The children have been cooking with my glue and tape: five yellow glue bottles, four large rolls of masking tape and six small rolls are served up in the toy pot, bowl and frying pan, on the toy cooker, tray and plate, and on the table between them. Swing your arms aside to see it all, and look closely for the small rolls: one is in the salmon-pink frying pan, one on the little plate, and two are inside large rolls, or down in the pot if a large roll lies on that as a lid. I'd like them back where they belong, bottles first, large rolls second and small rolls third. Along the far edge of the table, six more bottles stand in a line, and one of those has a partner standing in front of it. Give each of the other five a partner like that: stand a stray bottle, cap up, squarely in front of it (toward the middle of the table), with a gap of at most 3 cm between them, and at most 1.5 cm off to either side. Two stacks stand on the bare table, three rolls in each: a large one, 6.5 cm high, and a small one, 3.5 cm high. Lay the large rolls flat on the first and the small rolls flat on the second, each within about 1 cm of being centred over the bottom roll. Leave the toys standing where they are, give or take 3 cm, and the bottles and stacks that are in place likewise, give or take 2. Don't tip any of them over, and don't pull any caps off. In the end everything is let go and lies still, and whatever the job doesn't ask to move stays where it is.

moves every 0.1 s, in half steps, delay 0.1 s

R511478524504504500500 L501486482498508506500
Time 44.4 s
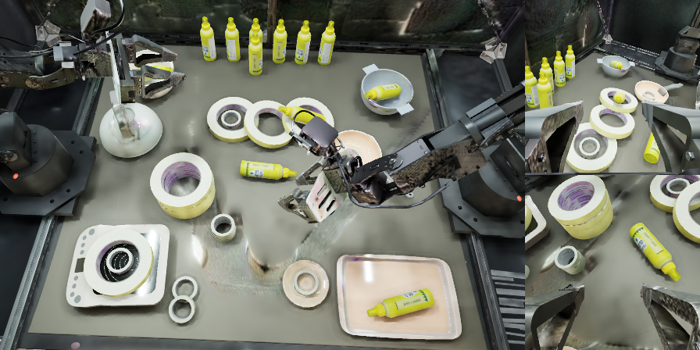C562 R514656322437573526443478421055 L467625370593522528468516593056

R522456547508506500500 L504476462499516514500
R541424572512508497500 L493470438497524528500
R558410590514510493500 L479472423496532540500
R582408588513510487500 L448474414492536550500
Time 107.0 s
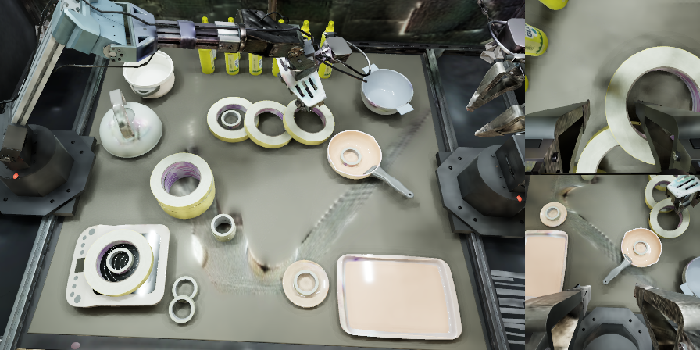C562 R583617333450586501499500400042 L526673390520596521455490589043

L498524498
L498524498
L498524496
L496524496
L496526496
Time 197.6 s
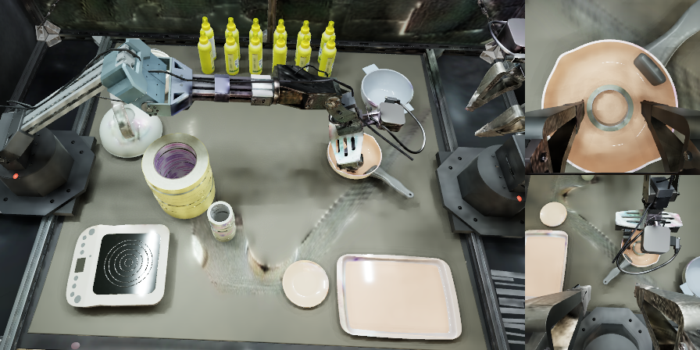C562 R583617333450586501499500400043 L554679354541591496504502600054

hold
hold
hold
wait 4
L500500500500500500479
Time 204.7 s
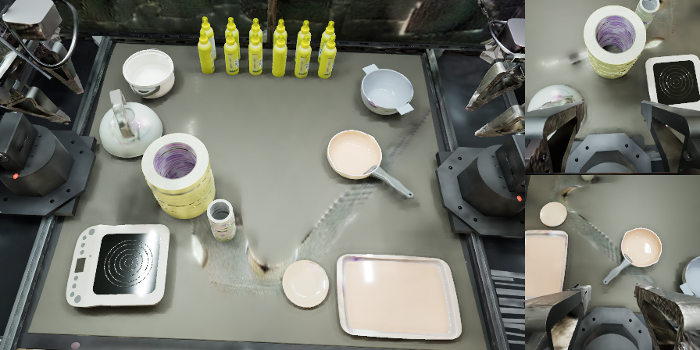C562 R583617333450586501499500400043 L427616342552585490506507600054

L490502510498490500500
L500506502
L502504502
L504506502
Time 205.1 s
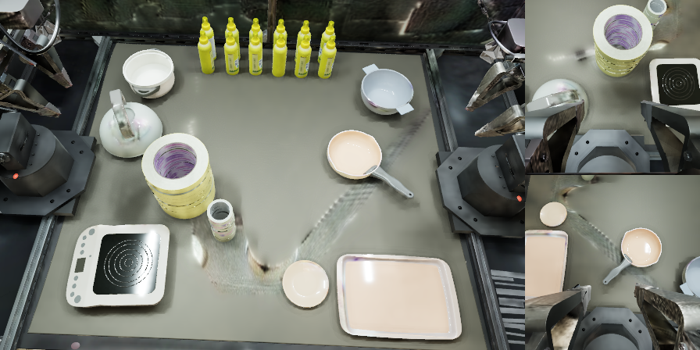C562 R583617333450586501499500400043 L425616343554584492503508600054

L504506502
L504506502
L502504502
hold
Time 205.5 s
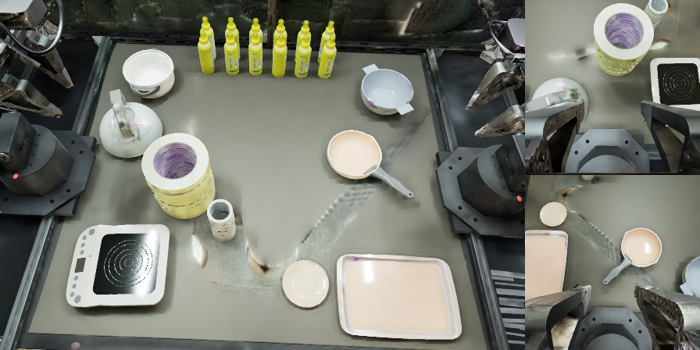C562 R583617333450586501499500400043 L425617343553585492502508600054

hold
hold
hold
hold
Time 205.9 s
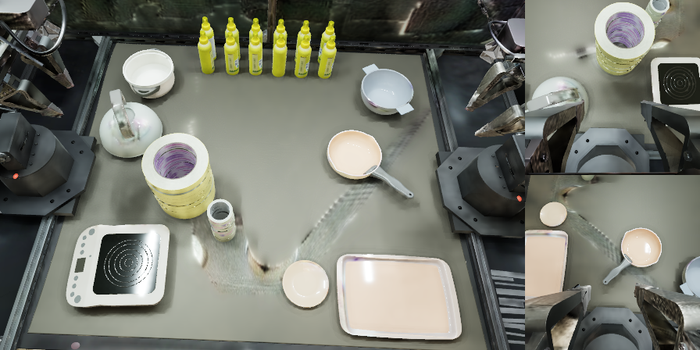C562 R583617333450586501499500400043 L425617344552585492502508600054

hold
hold
hold
hold
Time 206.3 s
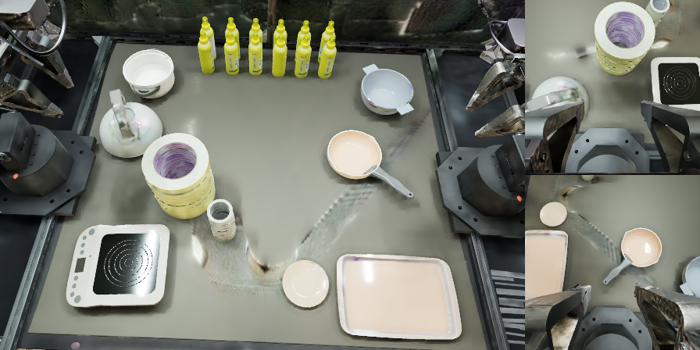C562 R583617333450586501499500400043 L425617344552585492502508600054

hold
hold
hold
hold
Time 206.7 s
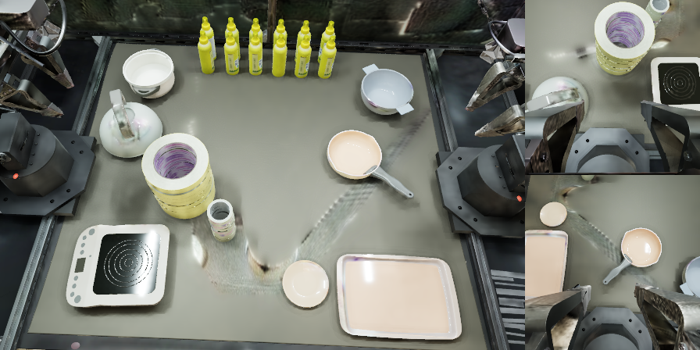C562 R583617333450586501499500400043 L425617344552585492502508600054

hold
hold
hold
hold
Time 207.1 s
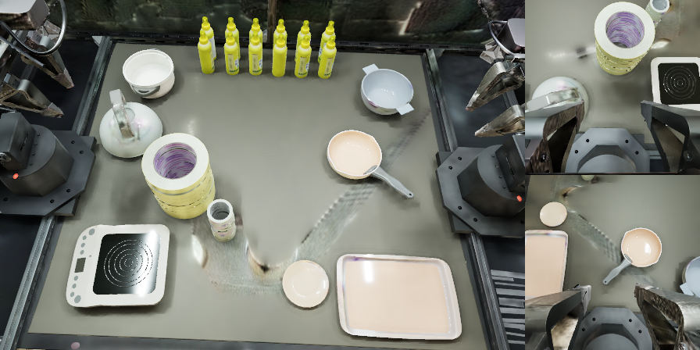C562 R583617333450586501499500400043 L425617344552585492502508600054

done
